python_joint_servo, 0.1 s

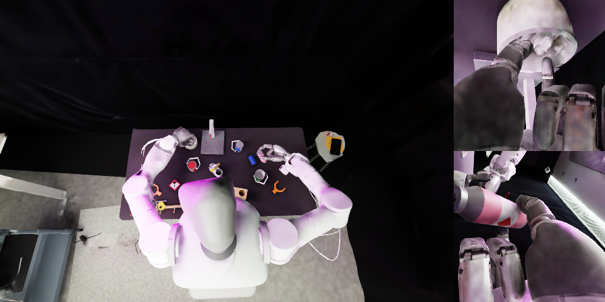R joints 70 -67 -11 79 -33 20 38, 432 -232 199, -18 98 -7, -92 -15 37, 29, tips -42 -78 194, -40 -121 199, -24 -81 96, -2 -80 90, 17 -88 80. L joints 71 -36 0 50 -119 -14 21, 602 191 45, 20 -17 -96, 87 -41 26, 21, tips -42 80 186, -40 115 191, -24 86 93, -4 87 86, 15 92 76. Camera 41 -14 1267, 36 -2 -93, -3 -100 2
right.servo_j([1.230, -1.163, -0.190, 1.375, -0.570, 0.345, 0.655])
right.gripper.move(0.029)
right.move_thumb(-0.042, -0.078, 0.194)
right.move_index(-0.040, -0.121, 0.199)
right.move_middle(-0.024, -0.081, 0.096)
right.move_ring(-0.002, -0.080, 0.090)
right.move_little(0.017, -0.088, 0.080)
left.servo_j([1.243, -0.625, 0.006, 0.868, -2.079, -0.247, 0.358])
left.gripper.move(0.021)
left.move_thumb(-0.042, 0.080, 0.186)
left.move_index(-0.040, 0.115, 0.191)
left.move_middle(-0.024, 0.086, 0.093)
left.move_ring(-0.004, 0.087, 0.086)
left.move_little(0.015, 0.092, 0.076)

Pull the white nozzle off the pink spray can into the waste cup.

right.gripper.move(0.000)
right.move_thumb(-0.042, -0.077, 0.194)
left.gripper.move(0.023)
left.move_thumb(-0.041, 0.081, 0.186)
left.move_index(-0.040, 0.114, 0.191)
